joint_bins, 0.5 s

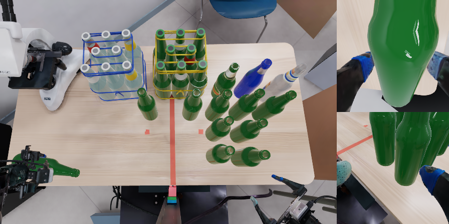R joints -33 67 -51 55 32 10 87, 86 -285 152, 70 66 -26, 69 -73 0, 92. L joints -4 -79 47 53 29 -20 -38, 162 459 92, 20 -8 -98, -97 11 -21, 64. Camera 155 -4 873, 25 2 -97, -1 -100 -2

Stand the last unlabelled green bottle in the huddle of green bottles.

128 128 128 128 128 128 128 255 127 126 123 148 104 118 114 63
